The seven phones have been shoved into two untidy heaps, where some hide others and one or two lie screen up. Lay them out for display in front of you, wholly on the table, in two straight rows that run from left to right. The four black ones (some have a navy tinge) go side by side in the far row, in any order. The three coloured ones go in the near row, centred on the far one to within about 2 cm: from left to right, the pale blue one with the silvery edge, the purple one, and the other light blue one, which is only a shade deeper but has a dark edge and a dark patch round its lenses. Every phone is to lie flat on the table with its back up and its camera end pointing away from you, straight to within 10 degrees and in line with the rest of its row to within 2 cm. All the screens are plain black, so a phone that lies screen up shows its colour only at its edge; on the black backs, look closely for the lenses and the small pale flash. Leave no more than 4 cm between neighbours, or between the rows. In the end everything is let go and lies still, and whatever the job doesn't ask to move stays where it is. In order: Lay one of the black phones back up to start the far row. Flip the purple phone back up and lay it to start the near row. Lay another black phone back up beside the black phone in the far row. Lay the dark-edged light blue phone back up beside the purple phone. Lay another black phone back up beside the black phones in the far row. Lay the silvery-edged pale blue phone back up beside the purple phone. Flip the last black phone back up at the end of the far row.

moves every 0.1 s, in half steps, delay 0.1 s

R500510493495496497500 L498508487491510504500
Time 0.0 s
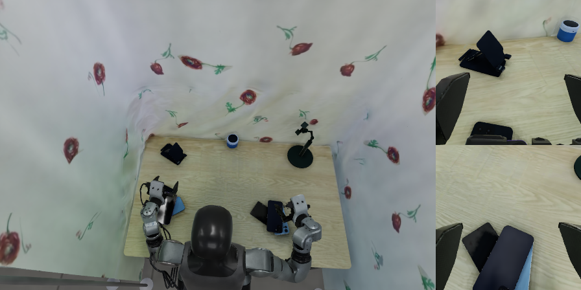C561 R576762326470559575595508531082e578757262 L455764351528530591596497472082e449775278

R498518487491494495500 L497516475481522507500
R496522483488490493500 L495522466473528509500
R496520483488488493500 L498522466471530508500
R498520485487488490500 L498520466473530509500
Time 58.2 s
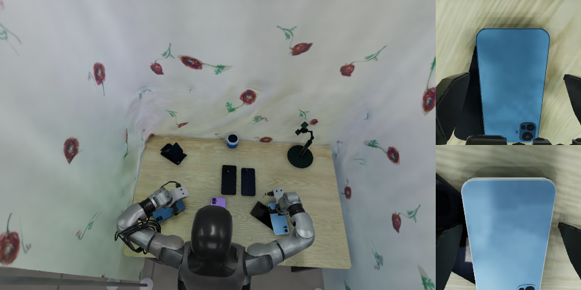C561 R577804327500600508599499511082e581735291 L459797331515599506547498412081e429735298

hold
hold
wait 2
L499502502502498501500
L501504503
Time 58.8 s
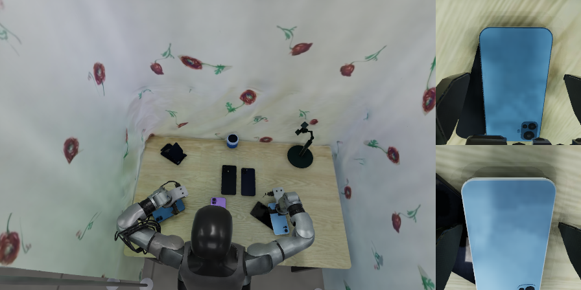C561 R577804327500600508599499511082e581735291 L458797331514599506548499412081e429735298

L502510501
L504514500
L504516500
L504516500
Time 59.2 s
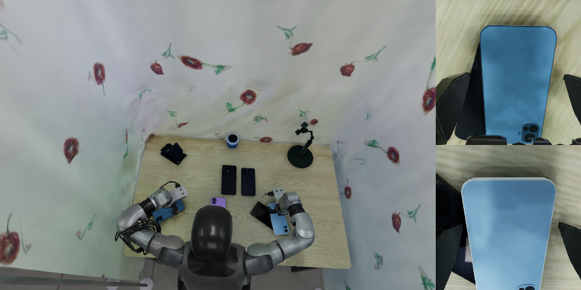C561 R577804327500600508599499511082e581735291 L458799332514599507548499413081e429736298

L502516501
L502516501
L503516502
L504514500
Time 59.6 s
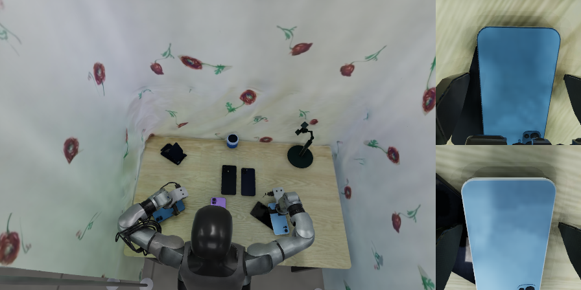C561 R577804327500600508599499511082e581735291 L458802332514599507549499413081e430737298

L503510499
L503506499
hold
hold
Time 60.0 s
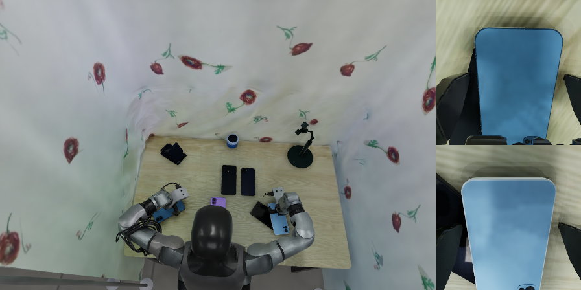C561 R577804327500600508599499511082e581735291 L458803332514599507549499413081e430738298

hold
L503502499501500498460
L502500501501500498460
L501500498499500497460
L501500498498500499460
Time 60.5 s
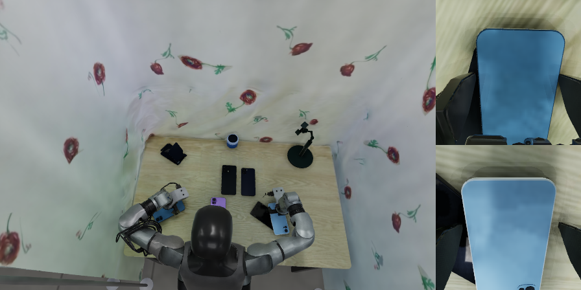C561 R577804327500600508599499511082e581735291 L458803332515599507548499413070e430738298

L501500498500500500460
hold
hold
L501478498
L503456499
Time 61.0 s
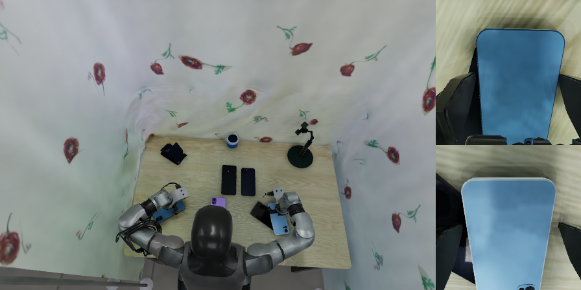C561 R577804327500600508599499511082e581735291 L458802331514599507549499413070e430737298

L531452496501516498490
L558462489501532498490
L574478482500542500490
L572488483501544503490
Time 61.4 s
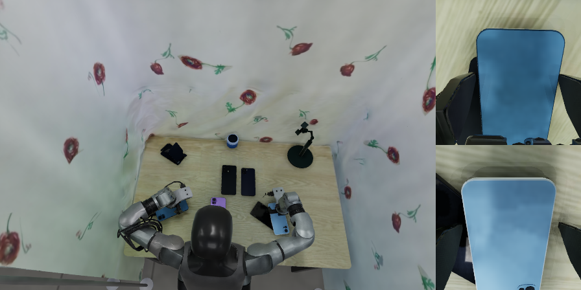C561 R577804327500600508599499511082e581735291 L467795330517598505535498406070e432736301

L564494483501544503490
L563496485501544503490
L559496487502544504490
L559498487503544502490
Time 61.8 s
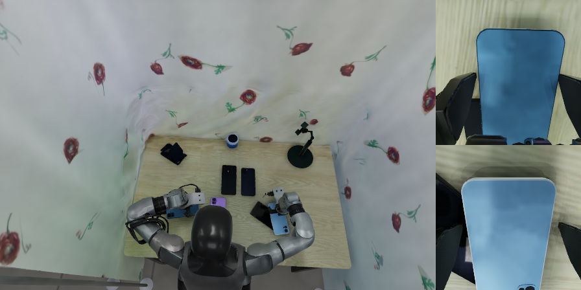C561 R577804327500600508599499511082e581735291 L480795327518598499508498400070e438737308

L554498489503544502490
L554500489502544501490
L555500491502546501490
L555500491502546501490
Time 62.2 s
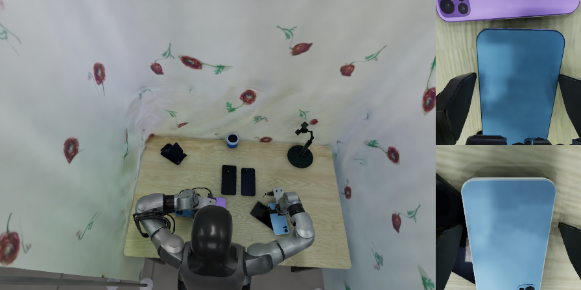C561 R577804327500600508599499511082e581735291 L490795324517598494480497402070e445737314

L551500494504544500490
L551502494503544499490
L550502495503544499490
L550500498504546500490
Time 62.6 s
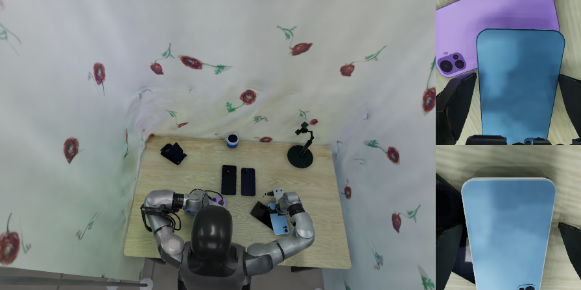C561 R577804327500600508599499511082e581735291 L499795321515598489454497411070e453736319

L549500497504544500490
L549502497504544500490
L546502498503544499490
L546500498503546499490
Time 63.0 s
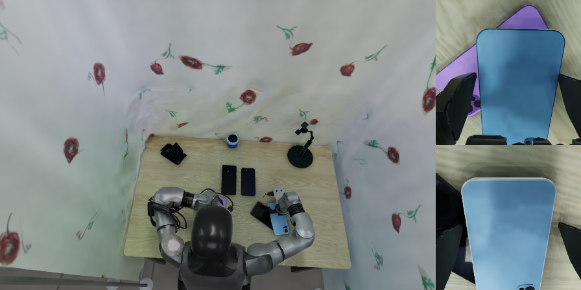C561 R577804327500600508599499511082e581735291 L507796319512598486434497425070e460736321

L545500499504546498490
L547500501506546499490
L544500501506544499490
L545500499506544499490
